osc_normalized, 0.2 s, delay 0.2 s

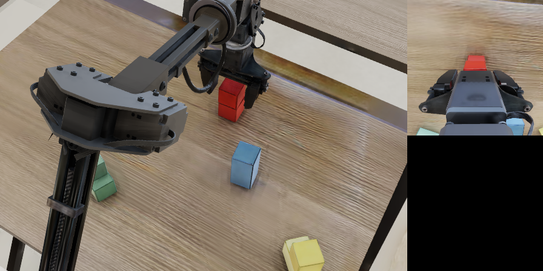R 426 35 53, -2 0 -100, 6 -100 0, 49. Camera 14 -165 585, 50 30 -81, 51 -86 0

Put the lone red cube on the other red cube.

[0.003, 0.000, 0.120, 0.000, -0.007, 0.000, -0.98]
